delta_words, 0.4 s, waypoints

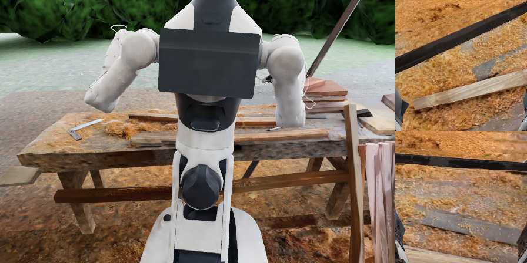R 442 497 1369, -15 55 82, 99 2 17, 120. L -250 372 1334, 30 62 73, 93 -1 -37, 120. Camera 730, 0 53 85, 100 0 0

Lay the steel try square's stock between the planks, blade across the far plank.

L left 41 down 55 near 3 tipnear 7 ccw 6 tipright 4
